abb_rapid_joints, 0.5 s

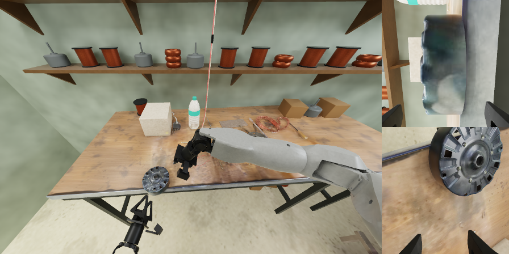R joints -68 -32 81 112 19 4 65, 464 120 151, 7 48 -88, 12 87 48, 39. L joints -45 54 -15 -123 -51 26 -31, 344 265 22, 98 -18 -1, -1 0 -100, 71. Torso joints -100. Base. Camera 155 62 638, 77 0 -64, 0 -100 0
T_ROB_R: MoveAbsJ [-67.9,-31.9,80.7,112.0,19.1,3.9,65.5], vmax, fine, tool0;
T_ROB_R: g_MoveTo 39.4;
T_ROB_L: MoveAbsJ [-45.1,53.6,-14.8,-123.3,-50.9,26.0,-30.7], vmax, fine, tool0;
T_ROB_L: g_MoveTo 70.6;
Set_torso [-100.0];
Set_base [0.0,0.0,0.0];

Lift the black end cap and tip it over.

T_ROB_R: g_MoveTo 39.3;
T_ROB_L: MoveAbsJ [-37.0,53.1,-18.1,-121.4,-50.2,26.5,-27.3], vmax, fine, tool0;
T_ROB_L: g_MoveTo 28.7;
